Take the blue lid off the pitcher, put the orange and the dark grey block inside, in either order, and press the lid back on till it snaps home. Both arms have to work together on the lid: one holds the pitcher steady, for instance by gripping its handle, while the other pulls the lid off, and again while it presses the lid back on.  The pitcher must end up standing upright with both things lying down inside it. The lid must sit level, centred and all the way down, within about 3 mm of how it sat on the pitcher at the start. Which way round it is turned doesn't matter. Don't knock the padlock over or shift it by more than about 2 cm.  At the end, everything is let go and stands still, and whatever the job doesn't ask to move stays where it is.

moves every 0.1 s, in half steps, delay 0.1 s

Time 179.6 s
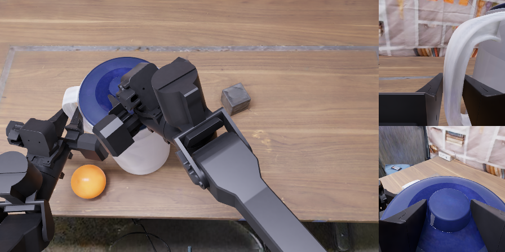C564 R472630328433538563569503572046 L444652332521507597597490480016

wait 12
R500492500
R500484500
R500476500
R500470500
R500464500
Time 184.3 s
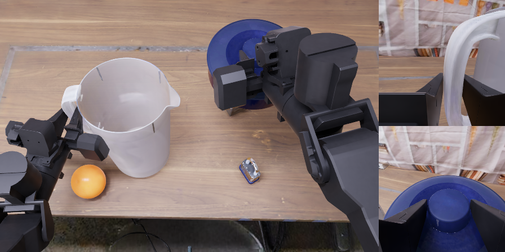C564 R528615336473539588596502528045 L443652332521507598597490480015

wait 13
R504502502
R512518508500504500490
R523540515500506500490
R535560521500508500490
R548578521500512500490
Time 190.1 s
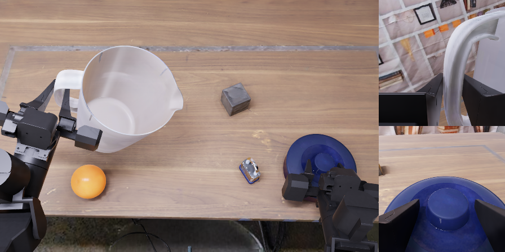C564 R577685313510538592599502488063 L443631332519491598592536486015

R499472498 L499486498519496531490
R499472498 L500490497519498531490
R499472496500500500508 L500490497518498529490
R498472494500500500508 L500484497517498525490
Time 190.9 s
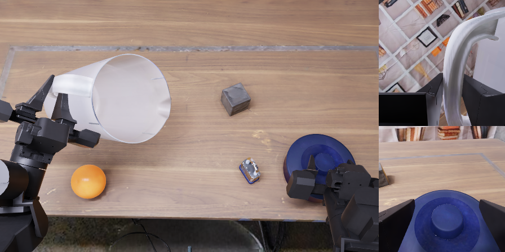C564 R576675311510539592599502488077 L444626331523477595573568499015

R499476493500500500506 L497472497513496520490
R499472493500500500507 L497468497516496523490
R498476494 L500470497515498522490
R497488497 L500478497510500512490
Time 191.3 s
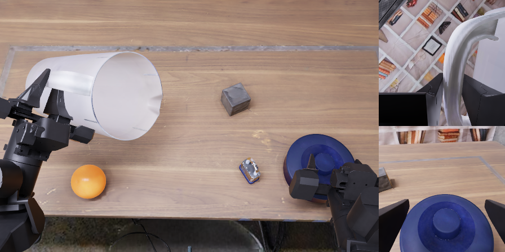C564 R576671310510539592599502488087 L443622331525473593564577505015

L499484498508500509490
L499484498508498509490
L499486498508498509490
L500486500506498508490
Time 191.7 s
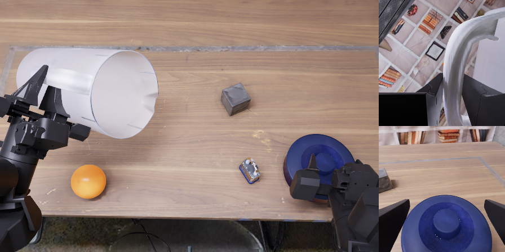C564 R576670309510539592599502488086 L443619331527470591558581509015

L502486499506500508490
L500484497508500509490
L500488497506498508490
L502488499504498505490
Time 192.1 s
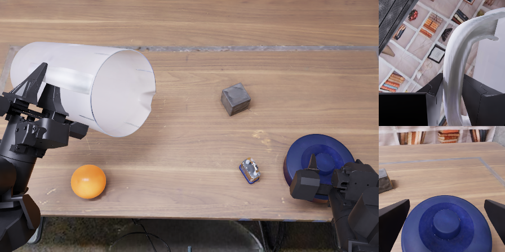C564 R576669309510539592599502488086 L444617331529468590553584512015

L499492498
L499492498
L499494498
L500494500
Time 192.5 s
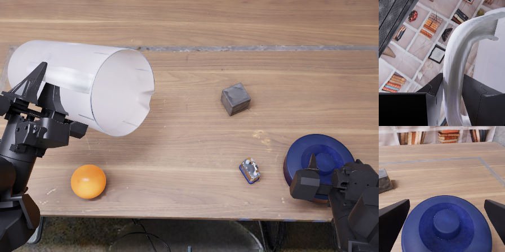C564 R576669309510539592599502488086 L444617331529469590552585513015

hold
hold
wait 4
R498500504
R488498520497494500500
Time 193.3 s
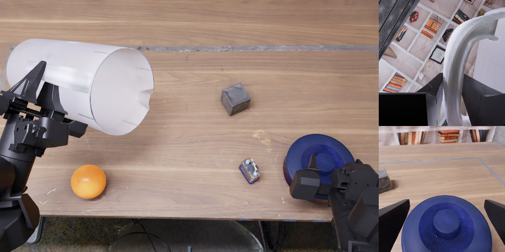C564 R576669309510539592599502488086 L444616331529468590551585514015

R477500539492488499500
R463500556489482499500
R450506568485476497500
R439508577482472497500
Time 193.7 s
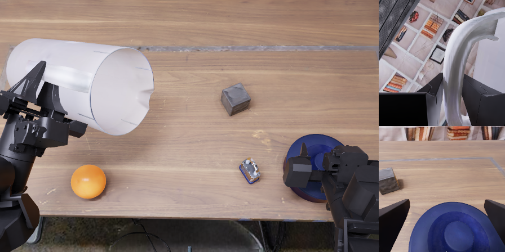C564 R571669318503544590600501497086 L444616331529468590551585514015

R429512580482470497500
R422516578482468497500
R419522575480468498500
R417526566480468498500
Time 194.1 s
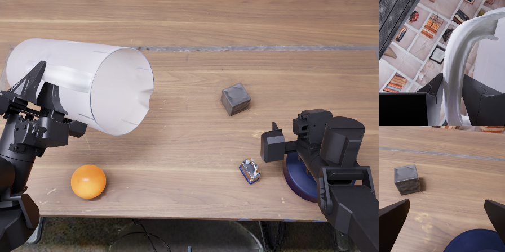C564 R558672332488554584599500515086 L444616331529468590551585514015

R420528557483472498500
R427528546486474498500
R438524537489478499500
R453518525492484499500
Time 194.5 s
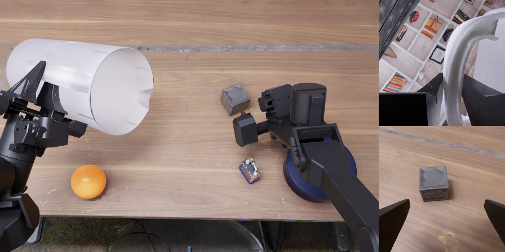C564 R540678344471564571593502536086 L444616331529468590551585514015

R472512513494490499500
R489506506
hold
hold
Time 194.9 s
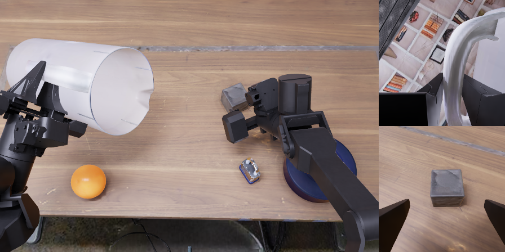C564 R535680347467566567591503542086 L444616331529468590551585514015

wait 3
R493516516
R480550555
R467580580500496500500
R471576567
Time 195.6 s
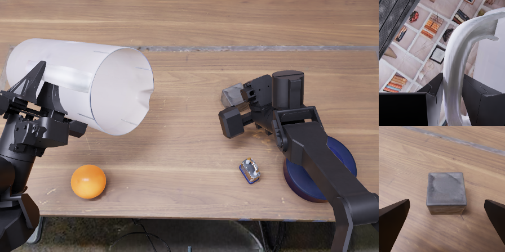C564 R533687353466567567590503543086 L444616331529468590551585514015

R487536531
R498506507
R500496500
hold
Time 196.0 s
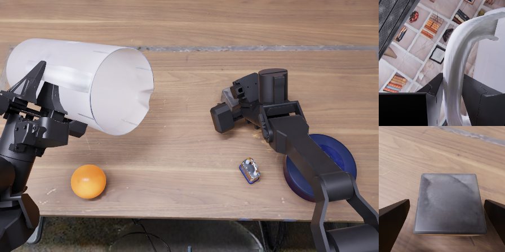C564 R530695359466567566590503544086 L444616331529468590551585514015

hold
hold
R500498500500500500460
R502502499500500500460
R500500500500500500460
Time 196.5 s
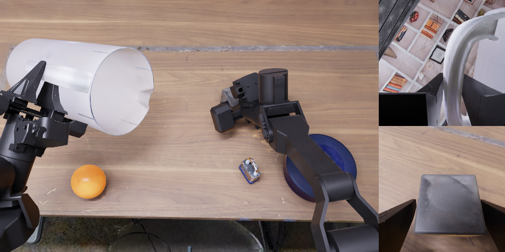C564 R530695359466567566590503544061 L444616331529468590551585514015

R500500500500500500460
R498498501500500500460
R500500500500500500460
R500498500501500502460
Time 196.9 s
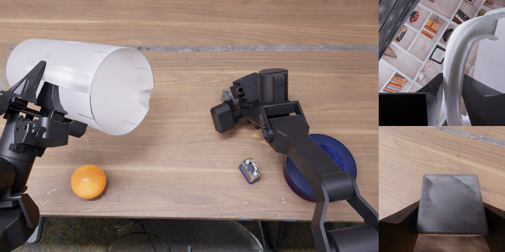C564 R530695359466567566590503544050 L444616331529468590551585514015

hold
hold
R501488502
R501478502
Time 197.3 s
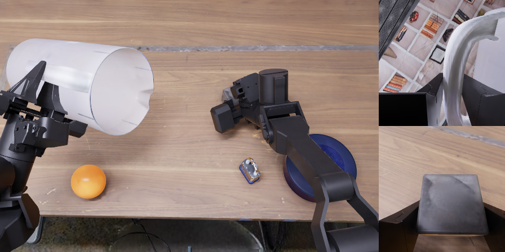C564 R530695359466567566590503544050 L444616331529468590551585514015

R501466502
R500470500
R500484500
R500496500
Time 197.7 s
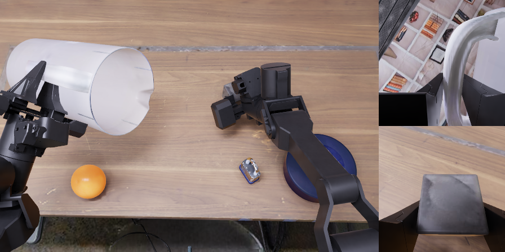C564 R530690359466567566590503544050 L444616331529468590551585514015

hold
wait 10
R479476493503496500490
R426408475512484506490
R367332443520470512490
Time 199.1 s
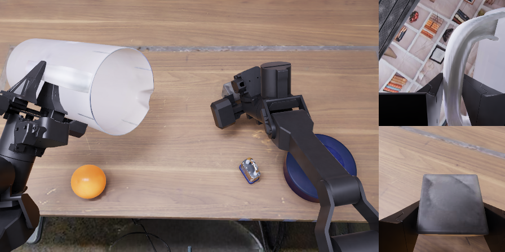C564 R527686358464565567589503545050 L444616331529468590551585514015

R333284403527458517490
R341278376526458520490
R373314371522462518490
R425382406514476512490
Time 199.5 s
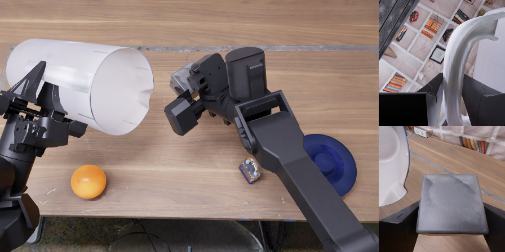C564 R497645340439548563573503568050 L444616331529468590551585514015

R473454460505490503490
R497494493
R504504502
hold
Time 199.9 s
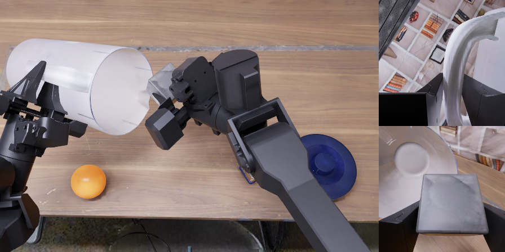C564 R490634331433543560568503574050 L444616331529468590551585514015

hold
hold
R484506503500498500490
R443518509499490498490
R399538515497480497490
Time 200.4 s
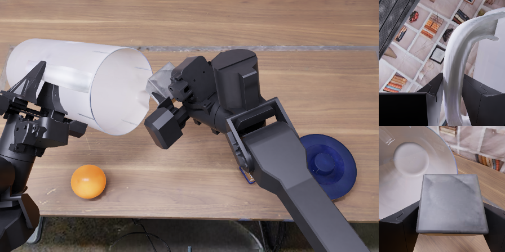C564 R488635332433544560567503574050 L444616331529468590551585514015

R374554509496474498490
R382556500496474498490
R418542497497482497490
R466516499500494497490
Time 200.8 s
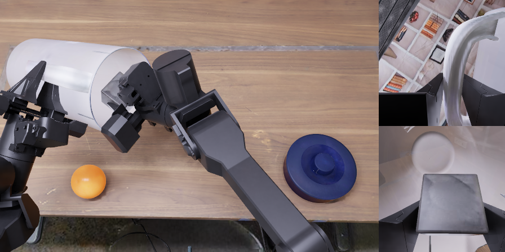C564 R465646332425546547554504584050 L444616331529468590551585514015

R493500501
hold
hold
hold
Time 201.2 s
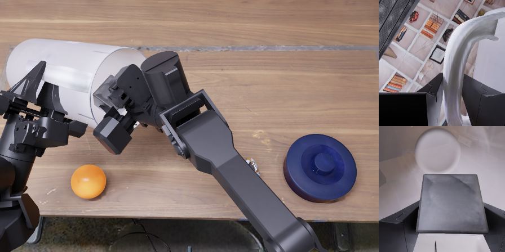C564 R463647333425547546553503584050 L444616331529468590551585514015

hold
R500500500501500502536
R500500500500498500536
R501502502500500500534
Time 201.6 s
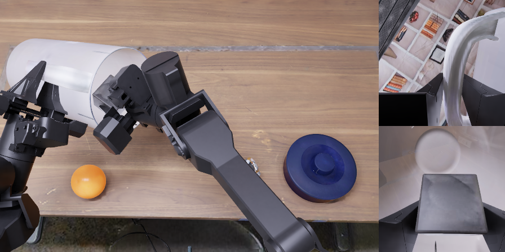C564 R463647333424546546553503585062 L444616331529468590551585514015

R500502500498500501513
hold
hold
hold
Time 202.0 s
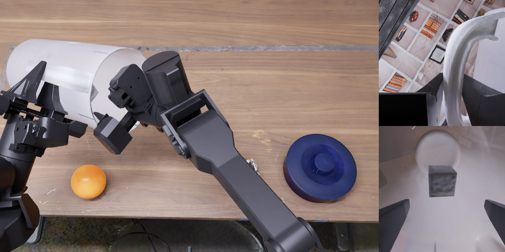C564 R463647333424546546553503585086 L444616331529468590551585514015

hold
hold
hold
hold
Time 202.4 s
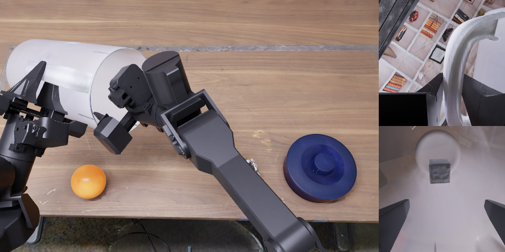C564 R463647333424546546553503585086 L444616331529468590551585514015

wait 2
R516490497502502499500
R550472488501508502500
R589452477503514503500
R612444467503516503500
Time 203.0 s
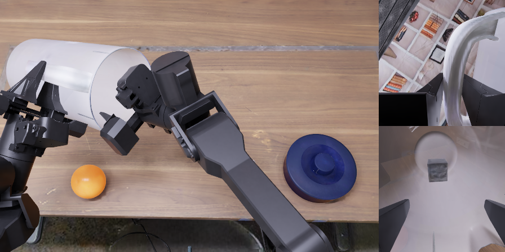C564 R469643331425546548555503583086 L444616331529468590551585514015

R604452463503516503500
R570472469501510502500
R529490485
R505498496
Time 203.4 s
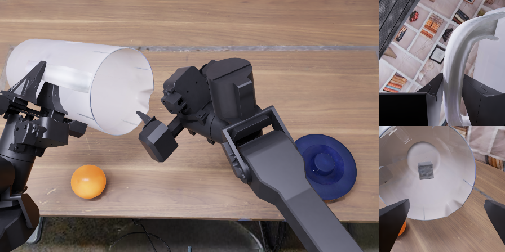C564 R487634326429543556563503578086 L444616331529468590551585514015

hold
hold
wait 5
R492510493
R474542480
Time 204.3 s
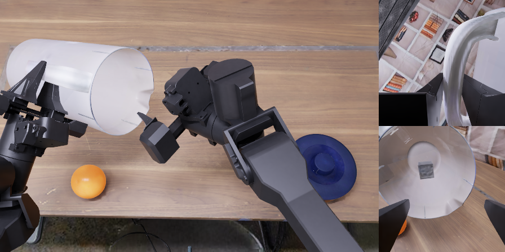C564 R487634325429543555563503578086 L444616331529468590551585514015

R448578457
R440602438500498500500
R444602427
R459586430501498502500
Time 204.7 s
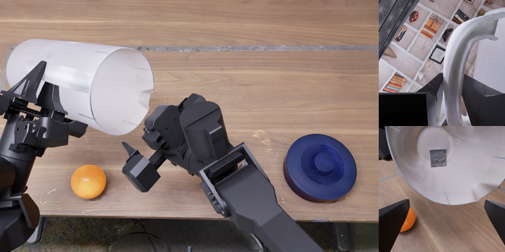C564 R478648317429544555562503578086 L444616331529468590551585514015

R478554451
R494522479
R499502496
hold
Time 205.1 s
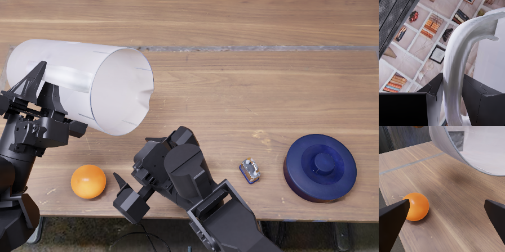C564 R473660307428543554561502579086 L444616331529468590551585514015

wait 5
R486512496
R455548482
R425586460501500502500
R412606442503500503500
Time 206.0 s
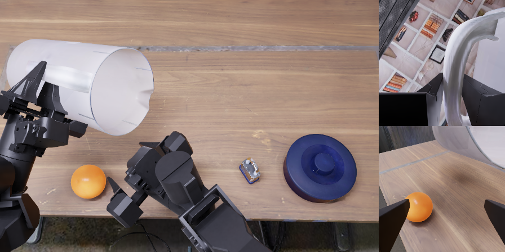C564 R468665304428542555561502579086 L444616331529468590551585514015

R424598438
R452566454501498502500
R482528481
R497506497
